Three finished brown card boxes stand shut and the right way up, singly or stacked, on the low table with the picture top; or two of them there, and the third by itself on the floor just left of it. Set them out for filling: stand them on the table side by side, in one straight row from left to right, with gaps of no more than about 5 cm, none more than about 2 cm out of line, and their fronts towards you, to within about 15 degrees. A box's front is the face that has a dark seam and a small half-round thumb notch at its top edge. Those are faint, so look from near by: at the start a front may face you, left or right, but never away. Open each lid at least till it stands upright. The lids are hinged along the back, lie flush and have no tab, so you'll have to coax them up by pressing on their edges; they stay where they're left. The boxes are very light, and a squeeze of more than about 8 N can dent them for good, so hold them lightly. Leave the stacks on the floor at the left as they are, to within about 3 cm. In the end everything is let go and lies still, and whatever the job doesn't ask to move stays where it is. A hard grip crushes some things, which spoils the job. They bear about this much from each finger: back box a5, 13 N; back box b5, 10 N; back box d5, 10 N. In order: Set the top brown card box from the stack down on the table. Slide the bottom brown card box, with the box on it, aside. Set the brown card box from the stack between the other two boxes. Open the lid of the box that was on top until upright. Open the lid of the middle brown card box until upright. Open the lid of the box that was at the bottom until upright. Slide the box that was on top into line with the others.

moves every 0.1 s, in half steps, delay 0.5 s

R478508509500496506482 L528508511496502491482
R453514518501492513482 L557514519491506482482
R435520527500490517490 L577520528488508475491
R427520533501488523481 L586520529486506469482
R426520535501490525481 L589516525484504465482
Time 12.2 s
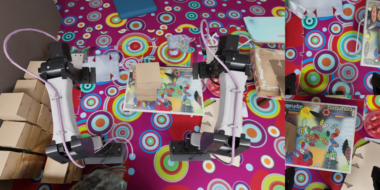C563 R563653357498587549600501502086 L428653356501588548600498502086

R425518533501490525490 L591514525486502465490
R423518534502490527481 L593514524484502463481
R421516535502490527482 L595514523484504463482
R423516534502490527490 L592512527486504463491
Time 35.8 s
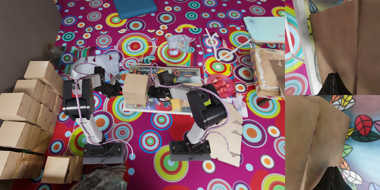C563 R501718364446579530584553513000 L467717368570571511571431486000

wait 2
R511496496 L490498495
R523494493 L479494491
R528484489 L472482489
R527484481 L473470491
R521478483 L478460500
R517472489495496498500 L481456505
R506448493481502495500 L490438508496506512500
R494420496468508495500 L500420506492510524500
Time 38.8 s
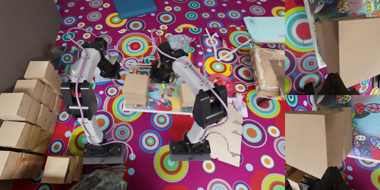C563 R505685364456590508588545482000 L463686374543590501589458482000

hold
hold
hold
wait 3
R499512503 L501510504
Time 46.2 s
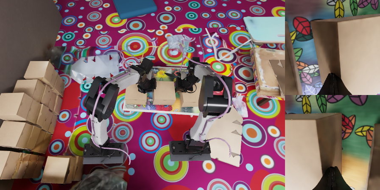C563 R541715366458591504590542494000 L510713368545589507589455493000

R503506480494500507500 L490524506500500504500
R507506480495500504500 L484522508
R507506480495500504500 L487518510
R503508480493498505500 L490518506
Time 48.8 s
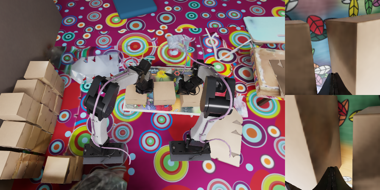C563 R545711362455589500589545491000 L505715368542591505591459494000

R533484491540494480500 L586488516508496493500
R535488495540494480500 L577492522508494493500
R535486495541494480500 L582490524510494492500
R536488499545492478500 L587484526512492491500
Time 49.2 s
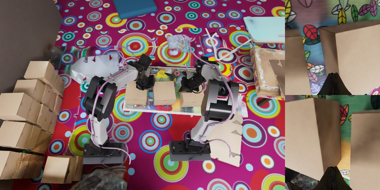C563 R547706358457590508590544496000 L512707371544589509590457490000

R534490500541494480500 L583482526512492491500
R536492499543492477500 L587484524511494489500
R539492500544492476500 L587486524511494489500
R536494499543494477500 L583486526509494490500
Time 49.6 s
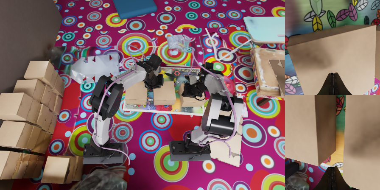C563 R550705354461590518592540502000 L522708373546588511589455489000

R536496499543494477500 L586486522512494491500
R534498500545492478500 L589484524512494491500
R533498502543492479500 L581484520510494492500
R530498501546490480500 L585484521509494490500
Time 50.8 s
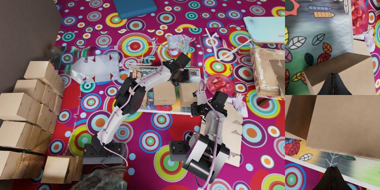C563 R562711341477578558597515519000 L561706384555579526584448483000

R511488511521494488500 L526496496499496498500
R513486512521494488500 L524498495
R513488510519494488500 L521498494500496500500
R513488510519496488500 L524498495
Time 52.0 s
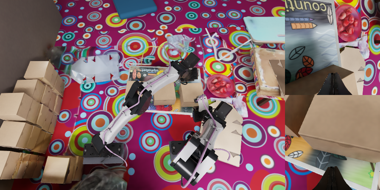C563 R565713339479569569597505524000 L569705386555578530583448482000

R504494505
R503496503
hold
hold
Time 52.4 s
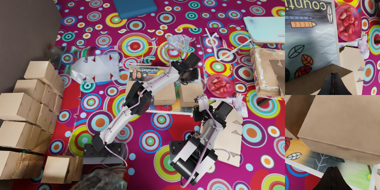C563 R566712340480568571597503525000 L570705385555578530583447483000

hold
R504506505 L500504500
R505512509 L500510500
R506518510 L499516498501498504500
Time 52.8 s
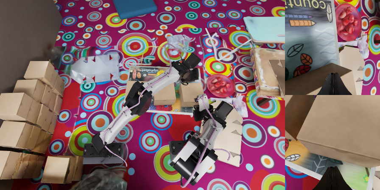C563 R566711340480567571597502526000 L570705385555578530583447484000

R504524509 L500522496
R500526506 L502524495
R498526507 L503528492500498504500
R500518511 L504524494
R500512511 L502520495
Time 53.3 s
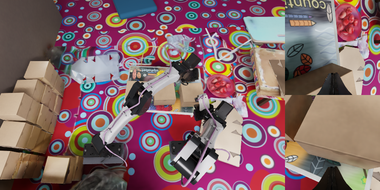C563 R567712341480567572597501526000 L570706385555578530584448484000

R500508511 L502520495
R502510510 L502520493
R501506508496506500500 L502510495
R503500507496506500500 L503498497
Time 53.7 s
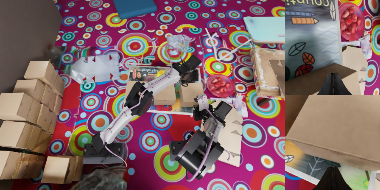C563 R567715343479567572596501527000 L570708384553579531585450484000

R503492507496506500500 L502496495
R505486509497506499500 L502496493
R506480510497506499500 L501494491
R507480508497506499500 L501494491
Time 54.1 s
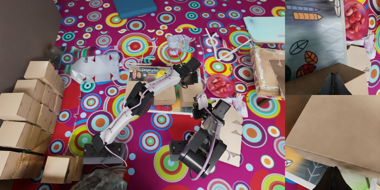C563 R566715345478566572596501528000 L570712384552580531585450485000

R504480505496506500500 L501494491
R504480505496504501500 L498494490
R504474505498504501500 L498494490
R505470507503504501500 L498494490
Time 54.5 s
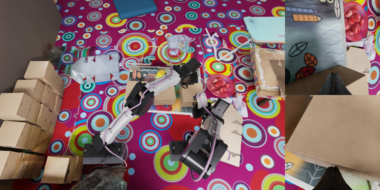C563 R566713346479565573596501527000 L570712385552579532585450485000

R504460509507504502500 L498494490
R504454511510504503500 L498494490
R505446518512502504500 L499494492
R504444520513502506500 L500496494
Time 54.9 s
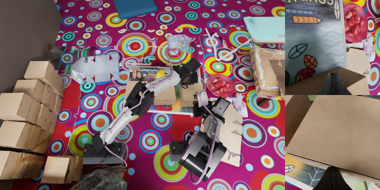C563 R566711346479566572596502527000 L570712385552579533585450485000

R502446521511502506500 L501496497
R501442525513502506500
R502440532515502505500
R505442535517502504500
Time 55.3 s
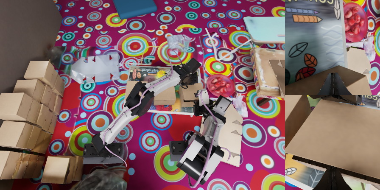C563 R566706348479563575596500526000 L570712384552579532585450485000

R504446537517502504500
R503448540517502504500
R503458531511502502500 L501498504
R502466523506502500500 L501498508
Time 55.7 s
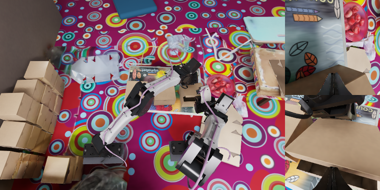C563 R566700350478559578596502526000 L570712384552579532585450485000

R503472514 L502490521
R503480507 L503484542
R503486503 L502482555506500493500
R503486501 L491500553
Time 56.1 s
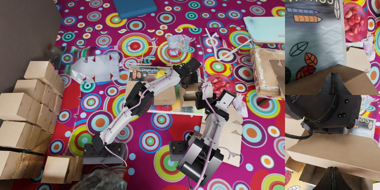C563 R566695354477554581597503526000 L570711384552579532586450485000

R502486499 L481522544501500502500
R503484497 L479522547
R504484494 L479524540503498501500
R504484494 L485518538
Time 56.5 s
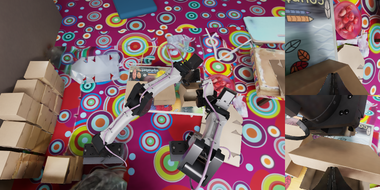C563 R566692355477553582596502526000 L573701384557577529582446483000

R502484493 L487514539507498497500
R502488495 L490510540509498496500
R503484490 L489490543512498493500
R503480486 L494452552518498485500
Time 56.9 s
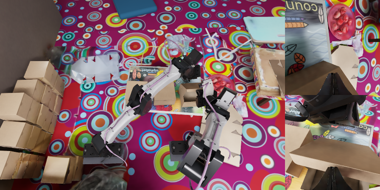C563 R566691354477553582597502526000 L572699385557577527582445483000

R502480489 L499440552521496483500
R499484492 L501442553521496483500
R499492496 L502452551520496486500
R501494497 L504466548519496488500
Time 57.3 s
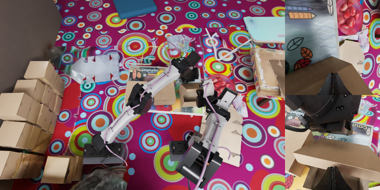C563 R566690353477553582597503526000 L569706383554581522584448485000

R502494499 L500472549518496491500
R504492499 L500472549518496491500
R502492499 L500474545516496492500
R502494499 L503476535514496492500
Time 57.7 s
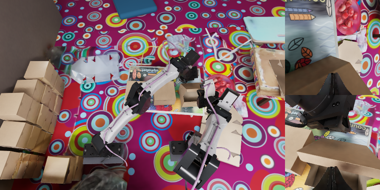C563 R566689352477553582597502526000 L569702384557579522582445484000

L508484521510498494500
L509492507507498497500
L506498500
hold
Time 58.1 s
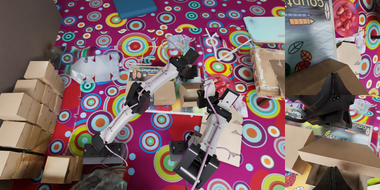C563 R566688352477553582597502526000 L568700388558577526581444483000

L499504496
L497500497
L499498496
L499498496
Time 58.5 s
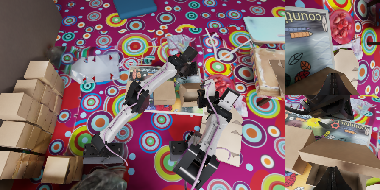C563 R566688352477553582597502526000 L569698391560574530580443481000

L499498496
L499498496
L497502497
L499504496
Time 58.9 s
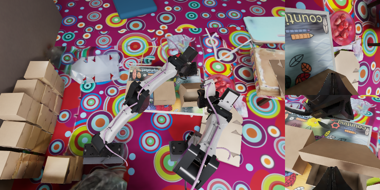C563 R566688352477553582597502526000 L569699391560574530580443482000

L499506496
hold
hold
R499502496499498498500 L491492499503502501500
R499504492499494498500 L484480502505504502500
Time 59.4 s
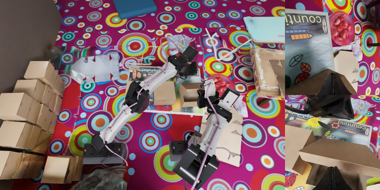C563 R566688352477553582597502526000 L569698391560574530580443482000

R498504490497492499500 L471476498511504502500
R498504490497490499500 L466470496517506500500
R494506490496488501500 L460470492522508500500
R493510488496486501500 L469460503526508494500
R492514486497482503500 L464460507530508495500
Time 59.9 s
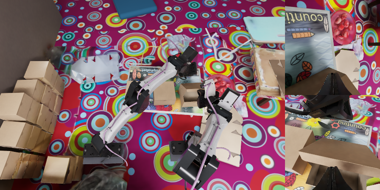C563 R566688352477553582597501526000 L568699390558576529581445482000

R494516485497476503500 L455464505531508497500
R495518482497472503500 L448468492534508500500
R495518482499470503500 L449464485536510499500
R492520479500468504500 L453466473537510501500
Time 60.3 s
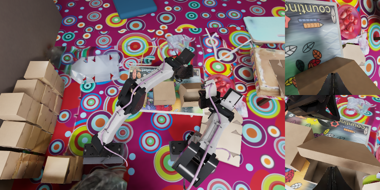C563 R568688350476555580596500529000 L560696384557577530582448476000

R489518476501466504500 L460468464537510501500
R484514481502472506500 L479476478530508499500
R482512481502472506500 L490484468529508502500
R484512481502470506500 L493490455527506502500
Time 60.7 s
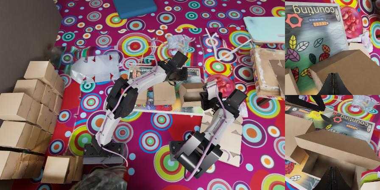C563 R570690349470557576593501537000 L550694380556575535583453469000

R488512481501472508500 L485500444524506506500
R492514479501472508500 L489494438527506504500
R490514480501470508500 L493488443531504503500
R490514480499472509500 L494490446529504504500
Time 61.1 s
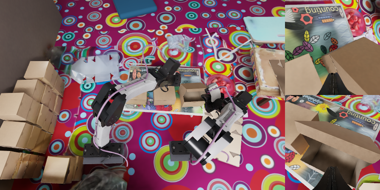C563 R571693347461558572588499548000 L543689373556571543582459461000

R491516482499474509500 L509496445534506504500
R491520482497476510500 L522500446539508506500
R488518485495482510500 L524504463534506504500
R486518486495486510500 L539510472538508504500
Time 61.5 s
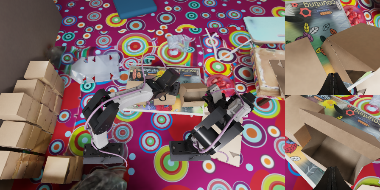C563 R574696345452559565580498560000 L539690358555569547582468453000

R484520487493490509500 L548512481544508502500
R483522489491494510500 L559526486544508502500
R483522489491496510500 L563544486538508504500
R484520491491498510500 L554552496532506505500
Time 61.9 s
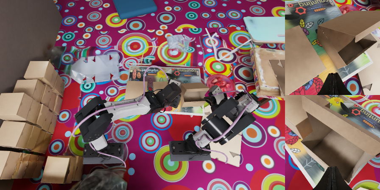C563 R576698345446558561574497568000 L541691346556565552579477444000

R483518489491498510500 L539540506525502503500
R480518488491498510500 L533530513518500502500
R478518487491498510500 L532526516513500499500
R476520488489498511500 L532528516509500501500
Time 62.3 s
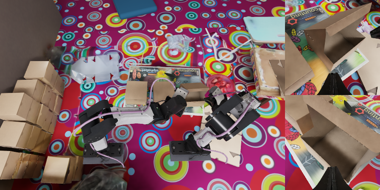C563 R577700345445558560571496570000 L549694341559554560575490435000

R475520486490498513500 L532526516506500500500
R473520485490498513500 L532518516
R471520486489500515500 L531518514
R471520486489500515500 L529522514
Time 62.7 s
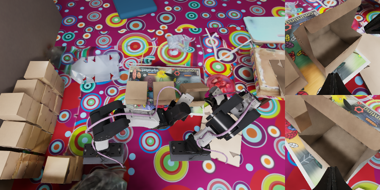C563 R577701346446559560571495570000 L552697341559551563575495434000

R471518486489500515500 L527526513
R471516486489498515500 L521524511
R471516486489498515500 L517520511
R473516485489498515500 L514516509
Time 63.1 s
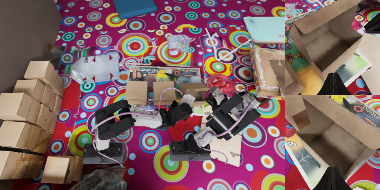C563 R578702346446559560571494570000 L555699342559550563575496434000

R473516485489500515500 L514516509
R475512486490500513500 L514516509
R481506490493500509500 L514516509
R489500494496500506500 L511516506
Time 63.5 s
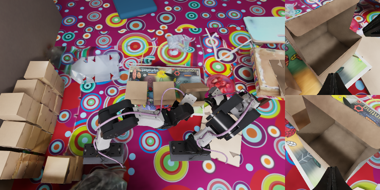C563 R577702346446559560571494570000 L557700342559550563575496434000

R494500496 L504510505
R497500497 L503502503
L503496503
hold
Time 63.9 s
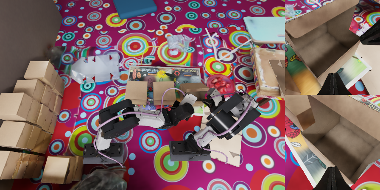C563 R575704344443559557571500571000 L558702343559549564575496433000

hold
L497504499
L497504499
L497504499
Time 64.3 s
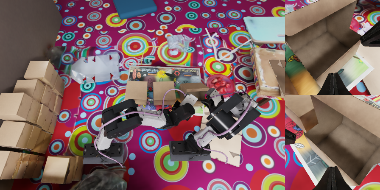C563 R574704344442559557571502571000 L559702343559549564575497434000

L497504499
L497504499
L497504499
R501500502 L506506510501498502500
R499500503500498500500 L515506522
R498502505 L522506534501496502500
R496502506500496500500 L522502541
R497500508 L516502545
R499500509501494497500 L511506545
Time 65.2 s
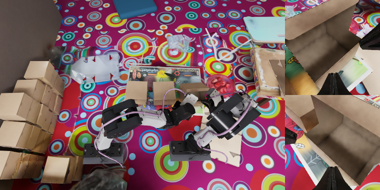C563 R574704344442559557571502571000 L559702344559549564575497434000

R501500508 L505508528
R503498507 L503510514
R505496507502498495500 L502508506
R505496507502498495500 L503510503
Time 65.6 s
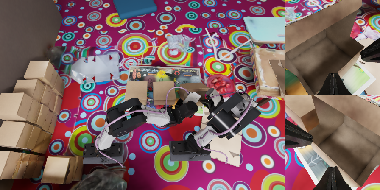C563 R573704344441558556570503571000 L563702349558547566576497435000

R505496507502498495500 L501512504
R507496506502498495500 L501520504
R507496506 L503522501
R506496504 L503524501
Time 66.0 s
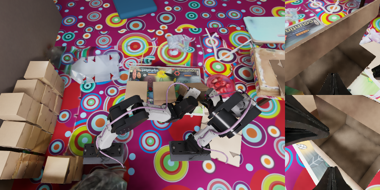C563 R572705344440558555569504572000 L563703353557548567577498436000

R503498503 L503514501
L504512499
L501514497
L500520496
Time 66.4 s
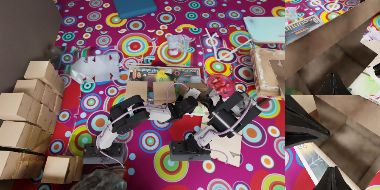C563 R573704345440559554569503573000 L563705353557549566576499436000

L500524494
L498522494
L498516494
L499510496
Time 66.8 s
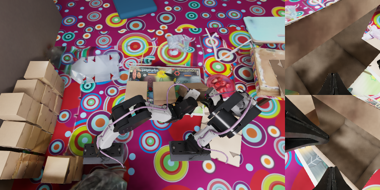C563 R573704345440559554569503573000 L564707354557549566576498435000

L496510495
L498510494
L498510494
L498510494
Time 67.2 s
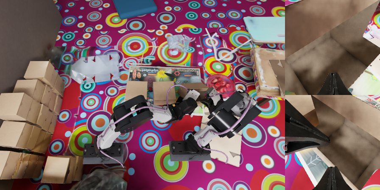C563 R573704345440559554569502573000 L564709354557548566576498436000

L497510497
L497510497
L497510497
L497508497
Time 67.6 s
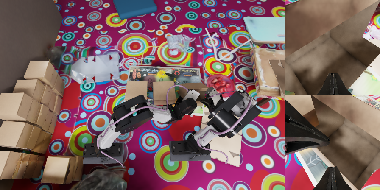C563 R573704345440559554569502573000 L564709354558548566576498435000

L497508497
L497508497
L497508497
L497508497
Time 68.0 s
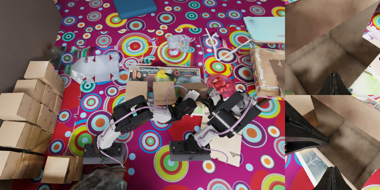C563 R573704345441559554569502573000 L564709353558547566576497435000

L497508497
L497508497
R499502513 L497508497
R498504529 L497508499
R495502536 L497508499
R493500537503504503500 L497508499
R493490531504504505500 L497506499
R491476527505504509500 L497508499
R495458532509504512500 L497506499
R500444539511504513500 L497506499
R502438549512508515500 L497506497
